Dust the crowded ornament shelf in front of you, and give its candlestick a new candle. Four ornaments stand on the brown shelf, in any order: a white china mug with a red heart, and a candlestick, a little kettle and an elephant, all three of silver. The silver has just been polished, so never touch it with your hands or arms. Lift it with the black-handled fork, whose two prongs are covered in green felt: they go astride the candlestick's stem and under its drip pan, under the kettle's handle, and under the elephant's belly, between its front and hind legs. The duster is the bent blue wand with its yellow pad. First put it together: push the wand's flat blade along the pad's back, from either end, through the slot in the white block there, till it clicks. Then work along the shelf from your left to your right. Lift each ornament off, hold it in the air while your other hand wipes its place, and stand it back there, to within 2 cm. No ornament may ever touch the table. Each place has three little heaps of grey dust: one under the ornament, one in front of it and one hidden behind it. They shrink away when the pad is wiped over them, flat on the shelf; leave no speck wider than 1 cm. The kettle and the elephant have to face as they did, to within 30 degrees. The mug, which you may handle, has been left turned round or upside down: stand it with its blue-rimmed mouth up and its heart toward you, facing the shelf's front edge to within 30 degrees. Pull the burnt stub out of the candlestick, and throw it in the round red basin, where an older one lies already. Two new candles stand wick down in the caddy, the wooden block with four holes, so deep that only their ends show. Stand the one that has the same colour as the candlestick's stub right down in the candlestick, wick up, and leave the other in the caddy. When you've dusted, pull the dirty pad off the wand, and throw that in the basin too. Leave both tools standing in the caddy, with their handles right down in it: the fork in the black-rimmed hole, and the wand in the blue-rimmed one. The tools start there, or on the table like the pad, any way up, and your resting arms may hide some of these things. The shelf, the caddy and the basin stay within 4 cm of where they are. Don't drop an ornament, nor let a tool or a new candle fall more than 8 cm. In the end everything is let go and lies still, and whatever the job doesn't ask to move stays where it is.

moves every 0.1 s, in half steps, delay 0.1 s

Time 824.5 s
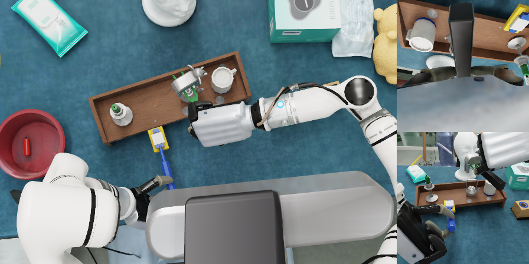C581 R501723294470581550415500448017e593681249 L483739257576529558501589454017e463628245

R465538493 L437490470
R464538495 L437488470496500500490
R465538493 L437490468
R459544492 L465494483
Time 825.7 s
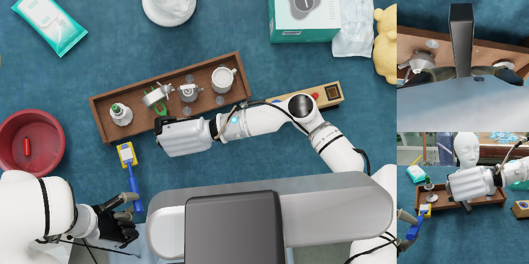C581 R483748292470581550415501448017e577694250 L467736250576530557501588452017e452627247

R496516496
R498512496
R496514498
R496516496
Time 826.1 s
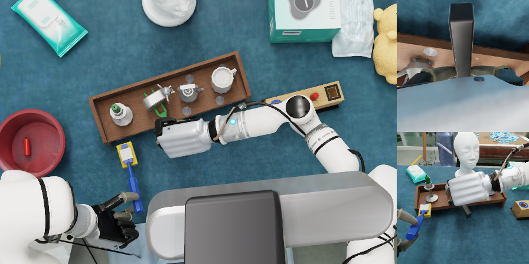C581 R483752292470581550415501448017e575696249 L467736250576530557501588452017e452627247

R496510496
R496510496
R496512498
R496514496
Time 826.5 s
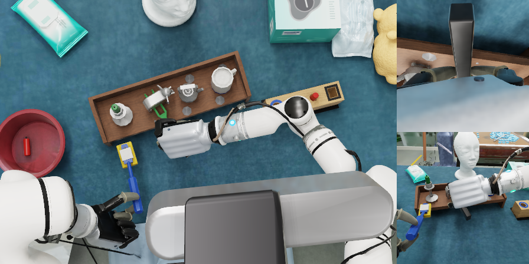C581 R483754292470581550415501448017e574696249 L467736250576530557501588452017e452627247

R498508496
R498504496
R498502496
R496502496
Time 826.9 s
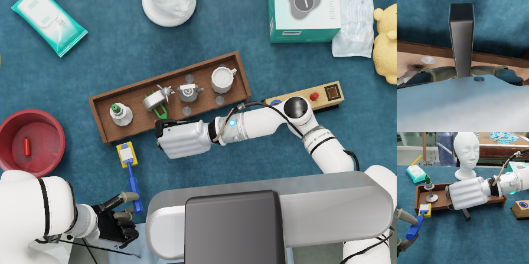C581 R483755292470581550415500448017e573697249 L467736250576530557501588452017e452627247

R496502496
R498502498
hold
hold
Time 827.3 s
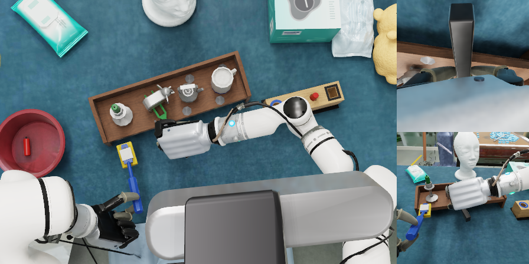C581 R483755291470581550415500448017e573697249 L467736250576530557501588452017e452627247

hold
R515500473
R531500449
R544504438
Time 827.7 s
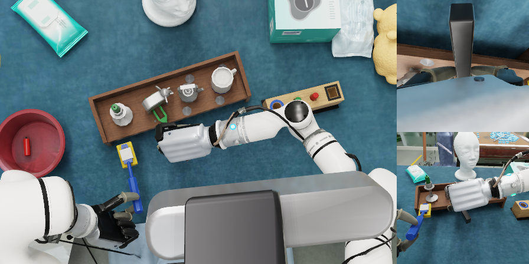C581 R485755286469581549415500447017e578698245 L467736250576530557501588452017e452627247

R544502442
R541490450499508494490
R538480461499514490490
R529478475501512492490
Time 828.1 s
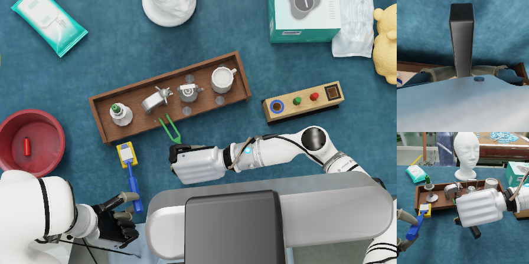C581 R492753276473583549413501450017e589699237 L467736250576530557501588452017e452627247

R525484486501520492490
R522484496501530490490
R518476504504534496490
R513468511508534503490
